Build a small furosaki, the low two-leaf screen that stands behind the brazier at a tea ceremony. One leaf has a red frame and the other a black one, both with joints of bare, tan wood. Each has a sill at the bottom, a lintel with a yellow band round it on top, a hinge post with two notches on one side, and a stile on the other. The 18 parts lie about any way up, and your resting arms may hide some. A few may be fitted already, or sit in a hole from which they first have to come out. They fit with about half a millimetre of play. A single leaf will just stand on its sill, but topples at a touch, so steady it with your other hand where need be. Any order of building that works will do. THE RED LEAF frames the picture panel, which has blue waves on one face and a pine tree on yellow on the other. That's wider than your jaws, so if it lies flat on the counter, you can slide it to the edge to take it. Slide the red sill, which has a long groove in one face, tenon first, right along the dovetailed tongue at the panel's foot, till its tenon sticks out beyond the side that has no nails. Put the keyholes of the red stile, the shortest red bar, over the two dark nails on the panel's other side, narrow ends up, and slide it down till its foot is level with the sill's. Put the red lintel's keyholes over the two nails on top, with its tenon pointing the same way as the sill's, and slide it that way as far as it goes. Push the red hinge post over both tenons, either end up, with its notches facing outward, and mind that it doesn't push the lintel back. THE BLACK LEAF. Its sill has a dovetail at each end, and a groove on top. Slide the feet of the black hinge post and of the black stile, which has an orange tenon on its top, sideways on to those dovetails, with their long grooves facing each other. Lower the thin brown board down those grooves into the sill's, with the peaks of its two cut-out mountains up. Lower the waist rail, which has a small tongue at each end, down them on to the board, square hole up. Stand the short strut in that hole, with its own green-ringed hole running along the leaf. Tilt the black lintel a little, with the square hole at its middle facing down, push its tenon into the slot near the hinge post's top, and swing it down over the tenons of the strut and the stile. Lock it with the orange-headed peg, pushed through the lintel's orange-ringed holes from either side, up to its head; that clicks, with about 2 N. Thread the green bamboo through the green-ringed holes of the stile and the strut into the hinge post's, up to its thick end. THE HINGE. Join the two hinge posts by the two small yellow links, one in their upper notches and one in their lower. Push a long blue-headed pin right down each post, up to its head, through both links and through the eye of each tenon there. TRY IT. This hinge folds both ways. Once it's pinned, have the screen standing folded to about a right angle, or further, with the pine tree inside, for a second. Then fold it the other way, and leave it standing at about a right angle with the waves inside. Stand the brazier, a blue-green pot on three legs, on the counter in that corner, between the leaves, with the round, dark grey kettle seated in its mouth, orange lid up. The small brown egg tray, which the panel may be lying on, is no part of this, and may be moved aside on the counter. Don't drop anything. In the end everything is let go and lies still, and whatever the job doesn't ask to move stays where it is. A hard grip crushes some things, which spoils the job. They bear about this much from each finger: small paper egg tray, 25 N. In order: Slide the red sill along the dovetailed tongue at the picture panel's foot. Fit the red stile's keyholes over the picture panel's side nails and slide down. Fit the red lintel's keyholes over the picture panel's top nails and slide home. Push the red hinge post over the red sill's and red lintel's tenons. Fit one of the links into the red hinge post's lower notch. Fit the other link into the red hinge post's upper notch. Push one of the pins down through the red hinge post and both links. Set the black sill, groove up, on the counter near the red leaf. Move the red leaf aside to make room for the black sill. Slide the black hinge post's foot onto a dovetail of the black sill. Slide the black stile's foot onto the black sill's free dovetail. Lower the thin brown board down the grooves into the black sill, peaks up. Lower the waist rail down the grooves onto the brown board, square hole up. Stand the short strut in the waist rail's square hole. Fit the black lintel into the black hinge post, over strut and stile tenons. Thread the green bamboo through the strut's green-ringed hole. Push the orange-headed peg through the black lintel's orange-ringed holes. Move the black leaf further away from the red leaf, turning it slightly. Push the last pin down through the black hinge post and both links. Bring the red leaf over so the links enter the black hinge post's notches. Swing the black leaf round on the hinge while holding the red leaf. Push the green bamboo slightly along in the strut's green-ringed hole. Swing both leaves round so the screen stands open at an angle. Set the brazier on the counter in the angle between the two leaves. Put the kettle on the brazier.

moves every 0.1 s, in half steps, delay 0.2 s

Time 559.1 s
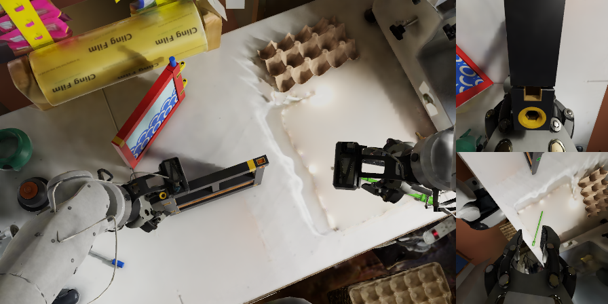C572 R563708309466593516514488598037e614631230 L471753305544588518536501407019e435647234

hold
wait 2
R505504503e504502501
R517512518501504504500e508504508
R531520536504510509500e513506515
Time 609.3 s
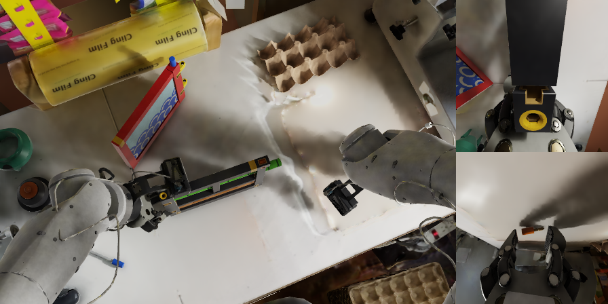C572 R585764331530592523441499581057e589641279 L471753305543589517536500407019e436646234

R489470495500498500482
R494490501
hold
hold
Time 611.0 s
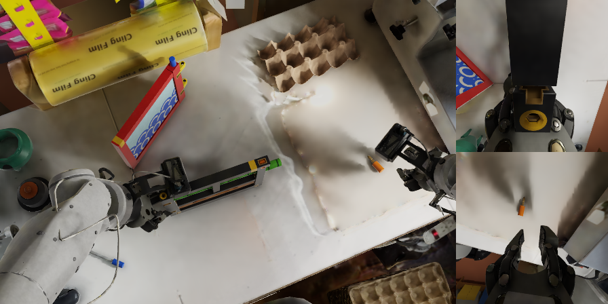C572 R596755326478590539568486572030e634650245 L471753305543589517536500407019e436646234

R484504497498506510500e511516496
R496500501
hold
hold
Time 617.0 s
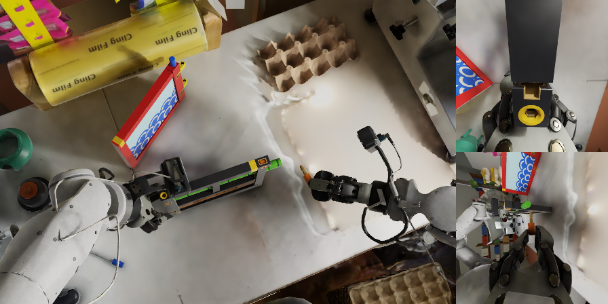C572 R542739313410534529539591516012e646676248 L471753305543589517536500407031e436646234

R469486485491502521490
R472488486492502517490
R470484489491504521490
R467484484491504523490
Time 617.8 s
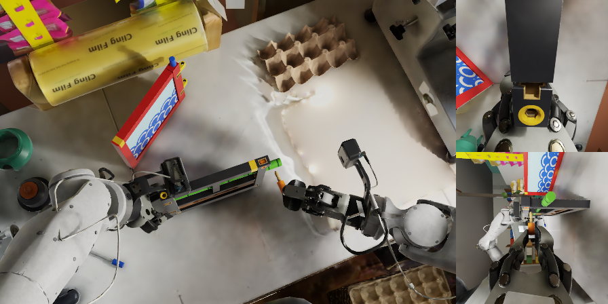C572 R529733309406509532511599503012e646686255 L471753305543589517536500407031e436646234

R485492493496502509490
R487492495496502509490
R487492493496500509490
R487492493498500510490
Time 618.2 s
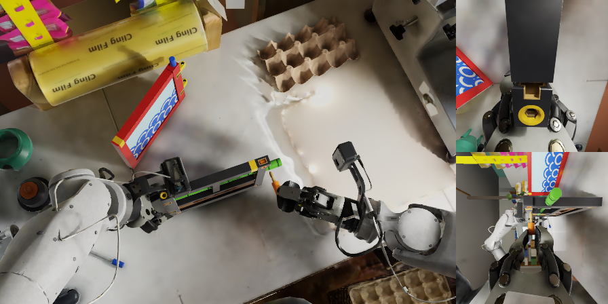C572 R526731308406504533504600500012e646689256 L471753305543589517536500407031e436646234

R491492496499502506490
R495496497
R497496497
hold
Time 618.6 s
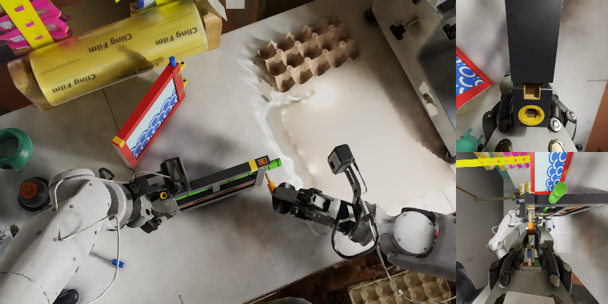C572 R524730307406500534500600498012e646691258 L471753305543589517536500407031e436646234

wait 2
L494490499
L489480495
L484472497
L489480495
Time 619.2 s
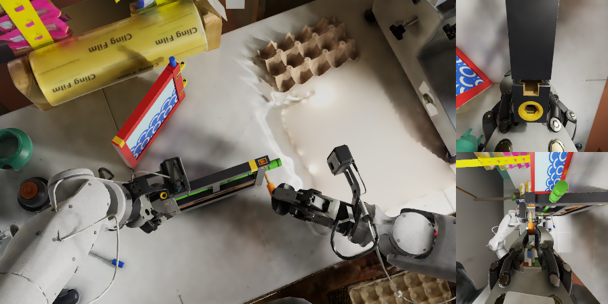C572 R524730307406500534499600498012e646691258 L471752304543589517536500407031e436646234

L491480496500498500508
L489478494500498500508
L487474495500500500505
L489482495
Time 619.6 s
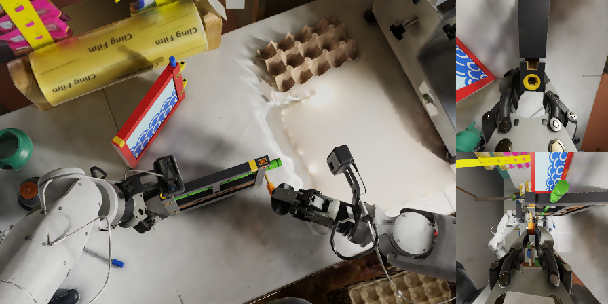C572 R524730307406500534499600498012e646691258 L469747304543589517536500407036e435644231

L494492499
L496498499
Le491504496
Le491504496
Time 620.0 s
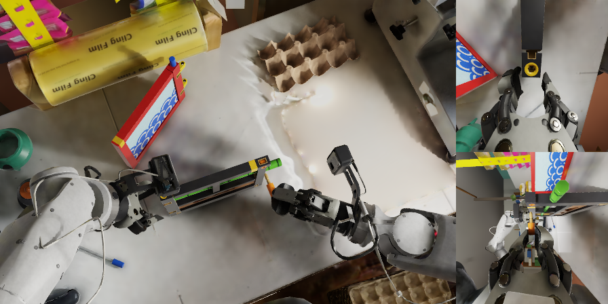C572 R524730307406500534499600498012e646691258 L468744303543589517536500407039e434642229

hold
hold
hold
L484464490e483488474
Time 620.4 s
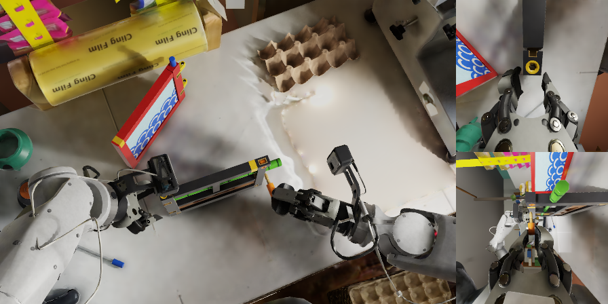C572 R524730307406500534499600498012e646691258 L467744303543589517536500407039e433642227

L454392465e458468421
L450368465e453466406
L474418486506500499500e476482443
L497478495
hold
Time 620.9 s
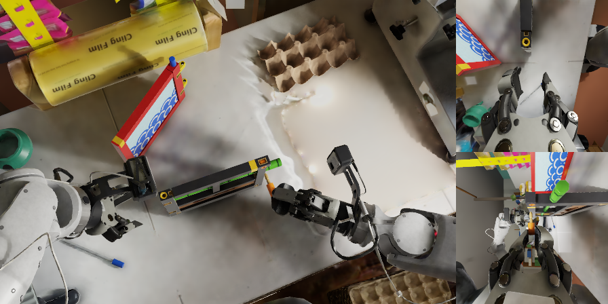C572 R524730307406500534499600498012e646691258 L460727297543589517536500407039e427638217

hold
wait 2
L517490516e506502510
L561476550504500501500e523506536
L620460580506502499500e542512562
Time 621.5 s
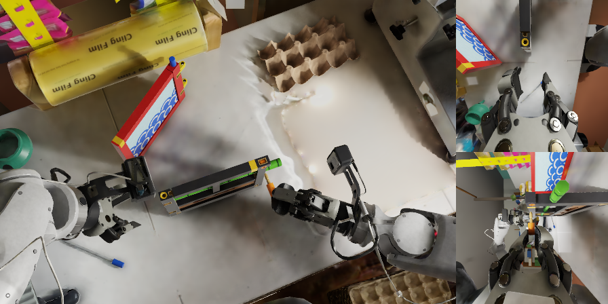C572 R524730307406500534499600498012e646691258 L460726297543589517536500407039e427638217

L663452577503506497500e553518575
L669456551500508492500e552522569
L623470525498506491500e535518545
L554488508e514510519
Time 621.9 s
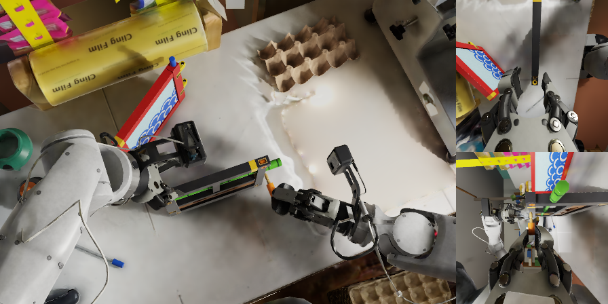C572 R524730307406500534499600498012e646691258 L484718310544588518534502406039e434640227

L511498505
hold
hold
hold
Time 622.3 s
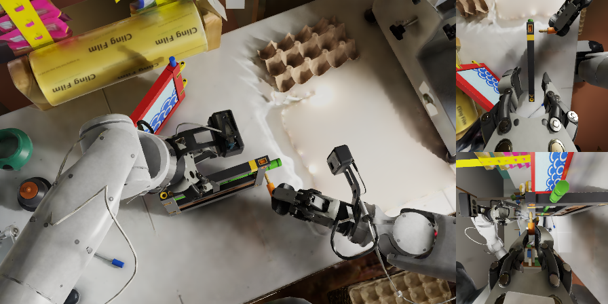C572 R524730307406500534499600498012e646691258 L495715312546587516533500405039e438642232

hold
L509520504e502508509
L526552512e509520524
L531562509e512524529
L520536502e507514516
L506510499
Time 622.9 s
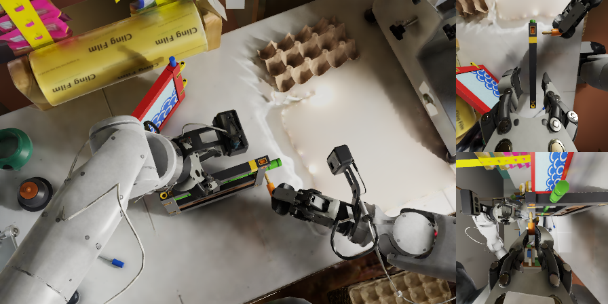C572 R524730307406500534499600498012e646691258 L498721314546587517533501406039e439644234

hold
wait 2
L504506501
L507512504
L508516502
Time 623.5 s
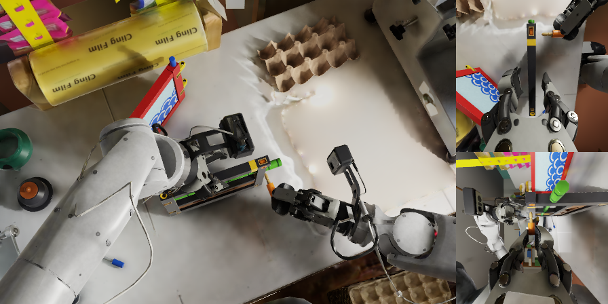C572 R524730307406500534499600498012e646691258 L500724315546587516533500406039e440646236

L507514504
L507512504
L508512502e490516506
L506510501e489516506
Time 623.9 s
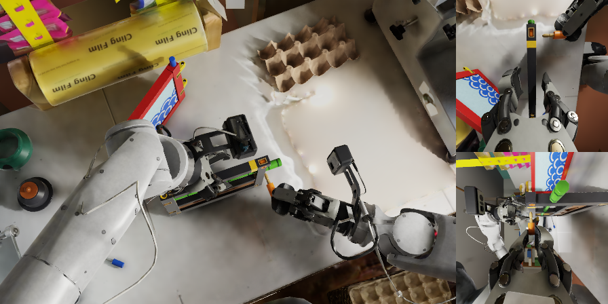C572 R524730307406500534499600498012e646691258 L501727315547587516533500406039e440647238

L504508501500498498500
L503508503
L504508501
L504508501
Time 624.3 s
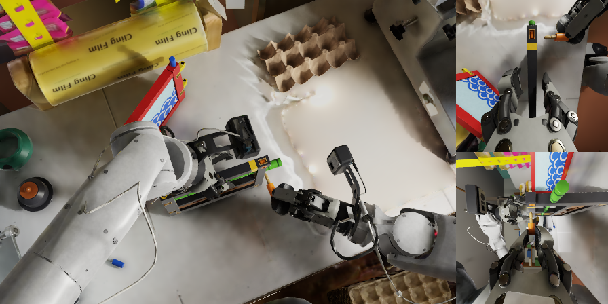C572 R524730307406500534499600498012e646691258 L502729316546587517534500406039e439649239

L504508501
L504508501
L506508501
L506510501e494514507
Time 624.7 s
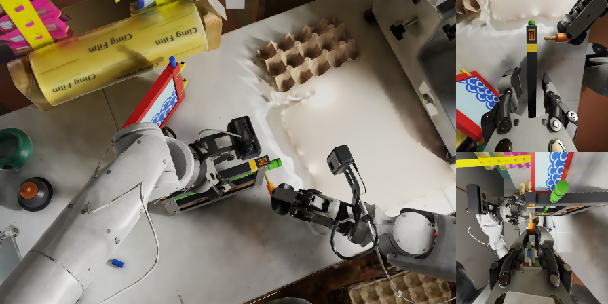C572 R524730307406500534499600498012e646691258 L503730316547587517534500406039e440650239

L503510503e494514507
L503508503
L502504502
L502502500500500500468
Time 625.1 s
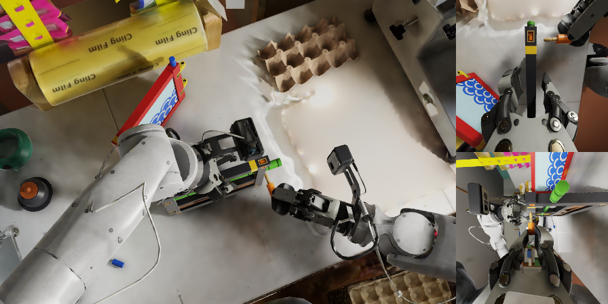C572 R524730307406500534499600498012e646691258 L504732316547587517534500406039e439652240

L500500500500500500468
L500500500500500500480
L500500500500500500488
L500500500500500500489
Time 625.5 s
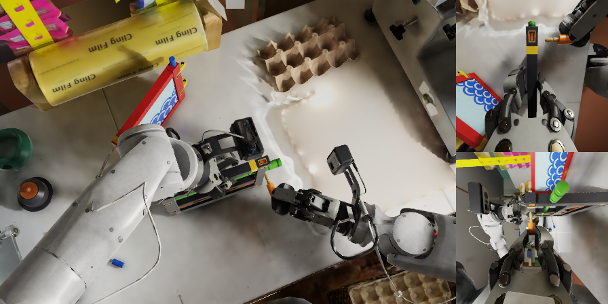C572 R524730307406500534499600498012e646691258 L504732316547587517534500406019e439652241

L500500500500500500489
hold
hold
hold
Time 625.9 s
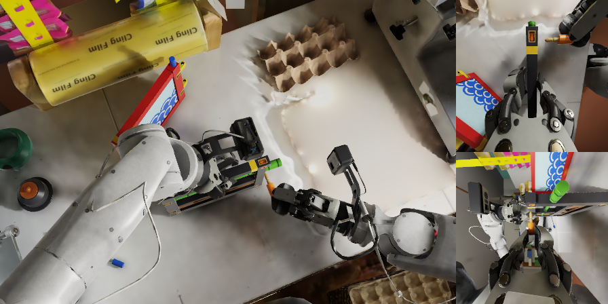C572 R524730307406500534499600498012e646691258 L504732316547587517534500406019e439652241

hold
R501502506
R500504510
R498502508
R496502507
R497504512
R498502510
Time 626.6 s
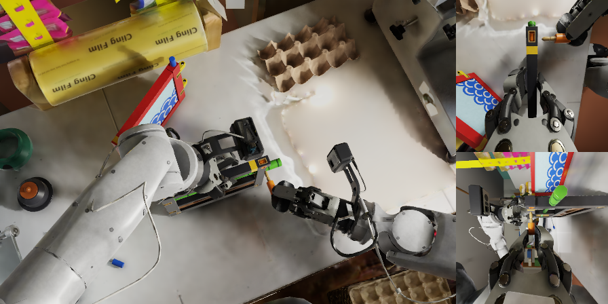C572 R524730308406500534499600498012e645692258 L504732316547587517534500406019e439652241

hold
hold
hold
hold
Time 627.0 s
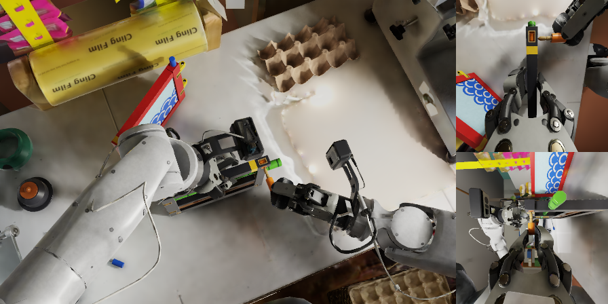C572 R524731309406500534499600498012e645693259 L504732316547587517534500406019e439652241

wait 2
R499500504
R498500508
R496500507
R496500507
R496500509
R496500509
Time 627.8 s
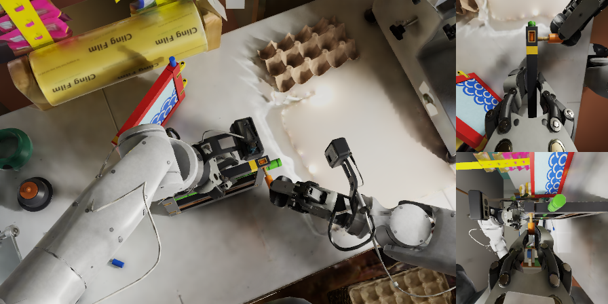C572 R523731311406500534499600498012e645694259 L504732316547587517534500406019e439652241

R498500508
R499500506
R498500508
R496500507 L500500498
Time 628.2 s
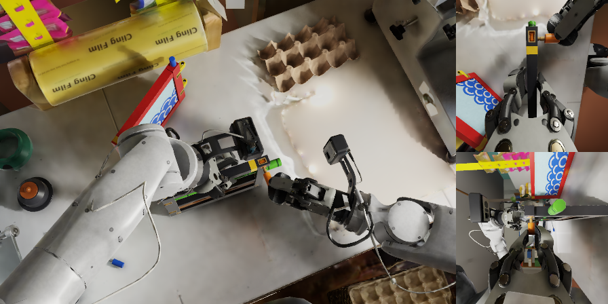C572 R523731312406500534499600498012e645695260 L504732316546587517534500406019e439652241

R497500505 Le491508502
R497500505 Le491510502
R498500508
R496500509 L502500498
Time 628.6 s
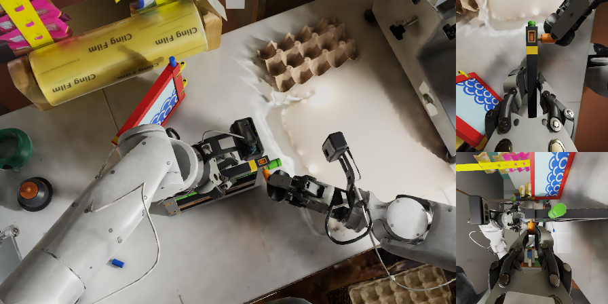C572 R522731313406500534499600498012e644696260 L504732316546587517534500406019e439652241

R498500508
hold
hold
hold
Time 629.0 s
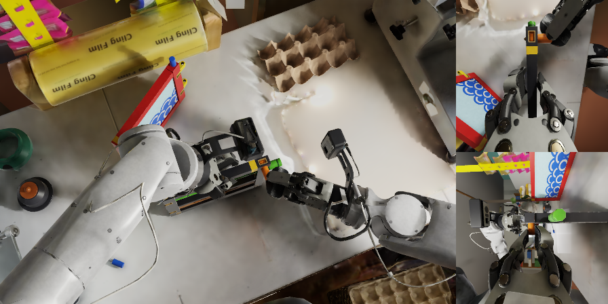C572 R522731315406500534499600498012e644697261 L504732316546587517534500406019e438653241

hold
R500500500500500500514
R500500500500500500510
R500500500500500500507
L495500503
